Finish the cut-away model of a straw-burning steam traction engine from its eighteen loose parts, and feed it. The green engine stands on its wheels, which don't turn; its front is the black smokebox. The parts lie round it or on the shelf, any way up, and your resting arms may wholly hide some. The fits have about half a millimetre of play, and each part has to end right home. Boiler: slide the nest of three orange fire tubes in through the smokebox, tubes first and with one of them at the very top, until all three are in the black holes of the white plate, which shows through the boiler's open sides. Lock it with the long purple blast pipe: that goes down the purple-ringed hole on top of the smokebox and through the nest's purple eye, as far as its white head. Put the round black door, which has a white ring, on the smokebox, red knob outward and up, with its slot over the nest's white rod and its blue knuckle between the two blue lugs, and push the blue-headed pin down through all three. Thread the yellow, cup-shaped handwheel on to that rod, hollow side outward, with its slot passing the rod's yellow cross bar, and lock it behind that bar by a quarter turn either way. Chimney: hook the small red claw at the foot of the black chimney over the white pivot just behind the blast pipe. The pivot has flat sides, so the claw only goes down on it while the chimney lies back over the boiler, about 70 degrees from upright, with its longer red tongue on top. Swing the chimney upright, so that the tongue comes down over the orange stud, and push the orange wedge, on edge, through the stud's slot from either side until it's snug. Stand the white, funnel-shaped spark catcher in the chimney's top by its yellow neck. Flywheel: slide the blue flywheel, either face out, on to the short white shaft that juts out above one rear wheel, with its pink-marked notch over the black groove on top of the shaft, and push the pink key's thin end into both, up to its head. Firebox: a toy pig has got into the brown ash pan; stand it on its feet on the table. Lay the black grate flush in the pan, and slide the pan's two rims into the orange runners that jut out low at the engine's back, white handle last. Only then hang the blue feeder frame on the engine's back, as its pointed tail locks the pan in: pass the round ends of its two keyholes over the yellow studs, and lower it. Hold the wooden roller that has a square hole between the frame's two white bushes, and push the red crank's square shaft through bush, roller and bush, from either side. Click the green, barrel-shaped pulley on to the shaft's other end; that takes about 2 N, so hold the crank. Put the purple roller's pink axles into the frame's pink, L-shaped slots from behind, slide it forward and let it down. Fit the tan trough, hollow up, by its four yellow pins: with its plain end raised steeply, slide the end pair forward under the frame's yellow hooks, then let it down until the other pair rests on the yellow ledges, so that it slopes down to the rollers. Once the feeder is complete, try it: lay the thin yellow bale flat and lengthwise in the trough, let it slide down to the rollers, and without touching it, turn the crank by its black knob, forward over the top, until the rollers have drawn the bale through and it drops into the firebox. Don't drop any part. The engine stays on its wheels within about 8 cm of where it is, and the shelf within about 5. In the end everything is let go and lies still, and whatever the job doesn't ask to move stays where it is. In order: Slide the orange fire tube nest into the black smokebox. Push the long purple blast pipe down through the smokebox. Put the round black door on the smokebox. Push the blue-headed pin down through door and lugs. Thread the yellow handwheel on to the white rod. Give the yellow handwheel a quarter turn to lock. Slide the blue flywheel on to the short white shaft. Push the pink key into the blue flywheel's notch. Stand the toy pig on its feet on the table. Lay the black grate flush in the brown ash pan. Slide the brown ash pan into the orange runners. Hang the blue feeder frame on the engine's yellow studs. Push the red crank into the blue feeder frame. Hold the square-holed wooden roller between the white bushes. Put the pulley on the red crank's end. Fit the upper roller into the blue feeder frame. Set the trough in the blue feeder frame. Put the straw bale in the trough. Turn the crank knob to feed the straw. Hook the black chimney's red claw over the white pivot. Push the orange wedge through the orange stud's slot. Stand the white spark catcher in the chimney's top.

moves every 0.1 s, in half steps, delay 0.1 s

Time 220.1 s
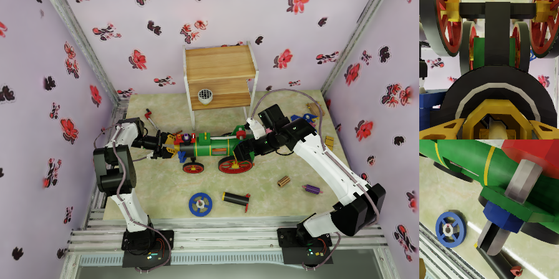C558 R530683351448584515578540548094 L465702368591541504497499600040

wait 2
L498502501513500499500
L495502503528500500500
L495502503540500502500
L496502505553500504500
L496502505560502507500
L496502505561502508500
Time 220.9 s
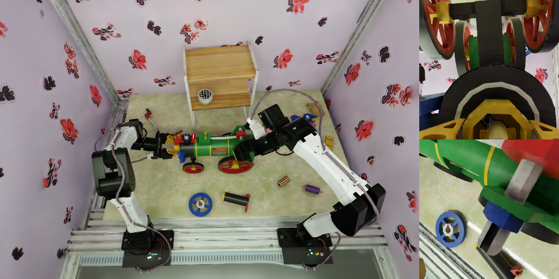C558 R530683351448584515578540548094 L465702368592538511495484599040

L496502505560502507500
L496502505560502507500
L496502505558502508500
L496502505561502508500
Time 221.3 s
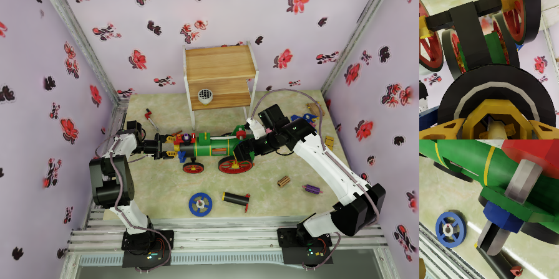C558 R530683351448584515578540548094 L465702368591535520495462592040

L498502504546500508500
L497502502535500507500
L497502502522500506500
L497502502516500504500
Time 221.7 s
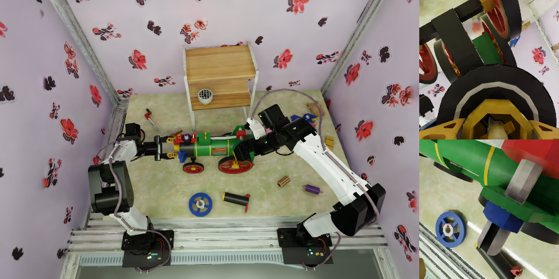C558 R530683351448584515578540548094 L465701368591533524496449586040

L497502502515500505500
L496502500513500506500
L496502500512500505500
L497502502510500506500
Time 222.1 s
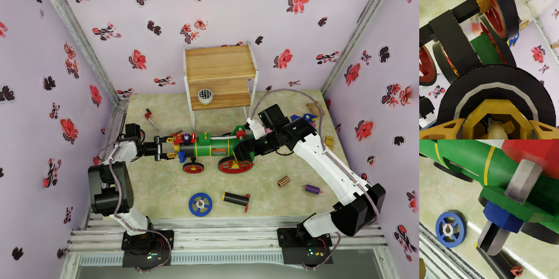C558 R530683351448584515578540548094 L465701369591533525496446584040

L497502502508500505500
hold
hold
hold
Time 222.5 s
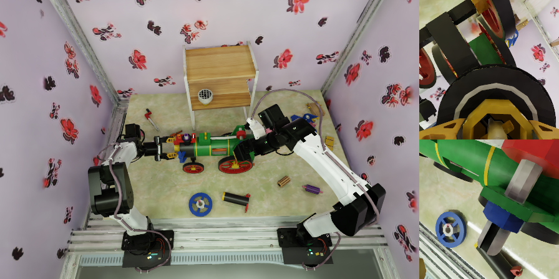C558 R530683351448584515578540548094 L465701369591532526497444583040

hold
hold
L503498501499500503514
L505496501500502500513
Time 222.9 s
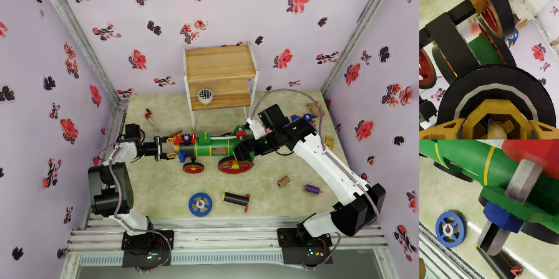C558 R530683351448584515578540548094 L465702369590534526497443582043

L505492501499502498509
L507488500499502494500
L505486492493502492500
L498484485489502490500
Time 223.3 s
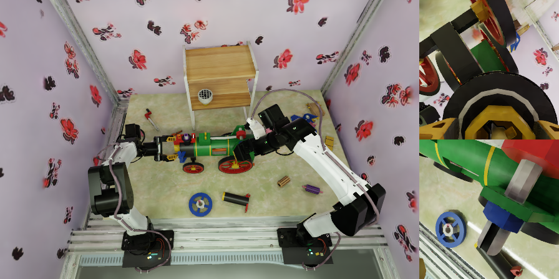C558 R530683351448584515578540548094 L464703369590536527499442582052

L491480477487504489500
L485476474486504488500
L490476478486502488500
L489478486488500488500
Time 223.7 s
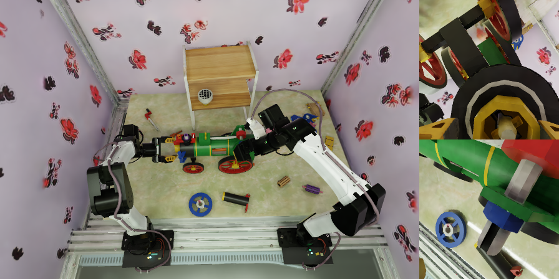C558 R530683351448584515578540548094 L462702366590537525501443582052

L489480493490500487500
L485478497490500487500
L484478500490498487500
L485480506493498488500
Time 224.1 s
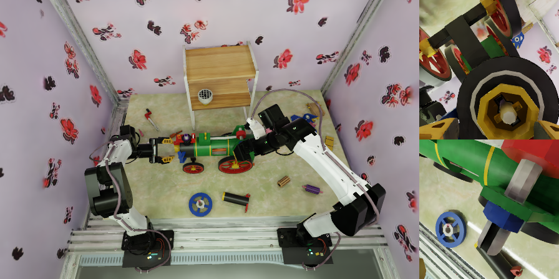C558 R530683351448584515578540548094 L460700365589537525501442582052

L486482508496498489500
L485480514497498488500
L489482513496498489500
L495484512495498487500
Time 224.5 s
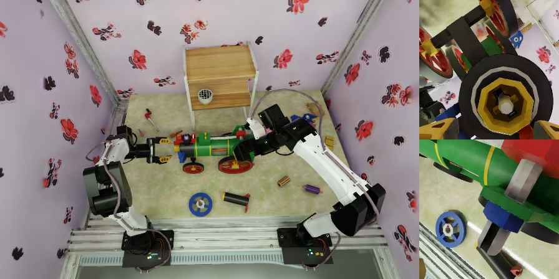C558 R530683351448584515578540548094 L457700365589537526501441581052

L499484510493498488500
L499486510493498488500
L499486510493498488500
L500486512493498488500
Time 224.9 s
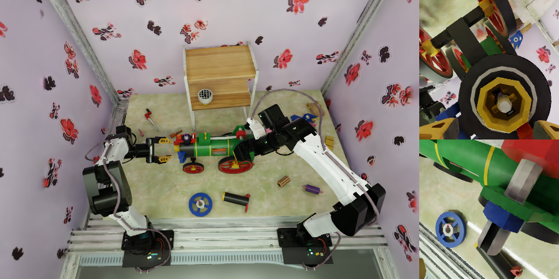C558 R530683351448584515578540548094 L457700365589537525501442581052

L501486509495498487500
L501488506496498489500
L501490502497498490500
L501492502497500495500
